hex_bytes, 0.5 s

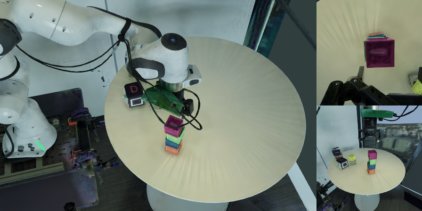R 50 963 655, 3 100 -1, -86 3 51, 87. Camera 1216, 0 81 58, 100 0 0

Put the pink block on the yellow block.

8857828488018147AA000
